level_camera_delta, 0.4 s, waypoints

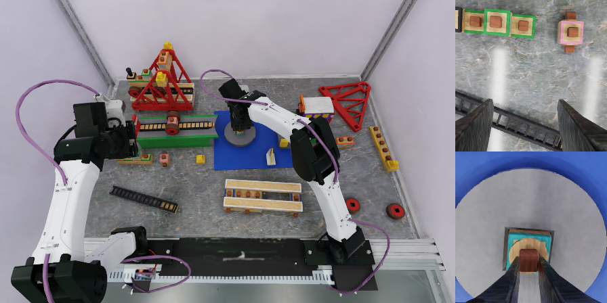R 22 801 557, -4 87 49, 100 -1 9, 13. L -322 648 381, -4 77 64, 100 0 6, 45. Camera 850, -3 87 49, 100 3 0

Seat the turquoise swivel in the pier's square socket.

R502512496498499499487 L500500500500500500501
